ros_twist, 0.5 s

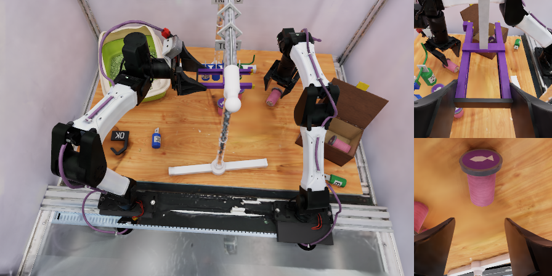R 469 -223 87, 8 -4 -100, -51 -86 -1, 63. L 309 62 332, 5 -100 0, -100 -5 1, 64. Camera -193 27 921, 46 2 -89, 6 -100 1

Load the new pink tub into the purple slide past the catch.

right_twist: {linear: {x: 0.019, y: 0.002, z: -0.046}, angular: {x: 0.00, y: -0.08, z: -0.02}}
right_gripper: {position: 0.064}
left_twist: {linear: {x: 0.000, y: 0.000, z: 0.000}, angular: {x: 0.00, y: 0.00, z: 0.00}}
left_gripper: {position: 0.048}
